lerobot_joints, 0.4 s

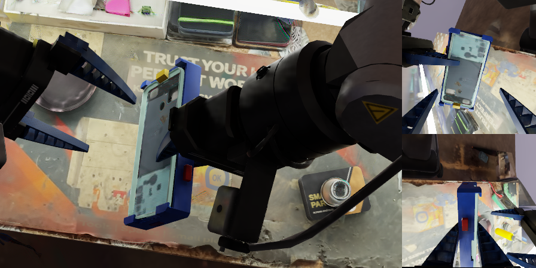R joints -95 -60 57 -103 53 -75 -21, 296 29 179, -22 57 -79, 7 82 57, 25. L joints -48 67 -14 -97 -47 -89 28, 325 115 181, -20 -84 -50, -44 53 -72, 101. Camera 206 -12 789, 19 3 -98, 14 -99 0
{"right_j1.pos": -94.5, "right_j2.pos": -60.1, "right_j3.pos": 56.7, "right_j4.pos": -103.5, "right_j5.pos": 53.4, "right_j6.pos": -74.8, "right_j7.pos": -20.8, "right_grip.pos": 25, "left_j1.pos": -48.3, "left_j2.pos": 66.5, "left_j3.pos": -14.2, "left_j4.pos": -97.1, "left_j5.pos": -47.2, "left_j6.pos": -88.6, "left_j7.pos": 27.7, "left_grip.pos": 100}

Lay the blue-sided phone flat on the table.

{"right_j1.pos": -89.4, "right_j2.pos": -61.9, "right_j3.pos": 51.7, "right_j4.pos": -105.3, "right_j5.pos": 51.7, "right_j6.pos": -73.9, "right_j7.pos": -33.2, "right_grip.pos": 12, "left_j1.pos": -63.6, "left_j2.pos": 68.5, "left_j3.pos": -26.7, "left_j4.pos": -93.8, "left_j5.pos": -45.6, "left_j6.pos": -88.4, "left_j7.pos": 35.8, "left_grip.pos": 100}
